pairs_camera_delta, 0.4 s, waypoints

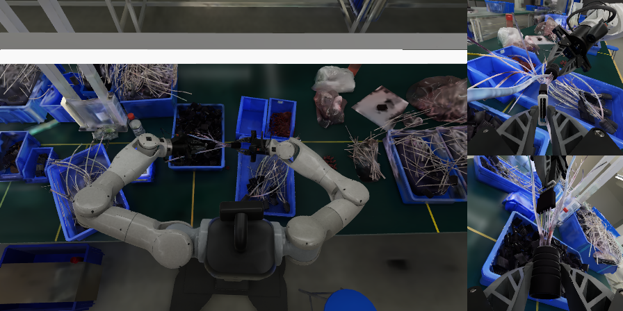R 15 -49 1213, -90 -7 43, 0 -98 -18, 30. L -139 -40 1160, 86 -3 52, 35 76 -54, 9. Camera 1283, 2 -47 -88

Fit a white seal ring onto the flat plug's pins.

R: position x=+0 y=+0 z=+0 rotation rx=+0.0 ry=-0.1 rz=+0.0 grip=-30 | L: position x=+6 y=+0 z=+4 rotation rx=+0.0 ry=-0.1 rz=+0.0 grip=-9
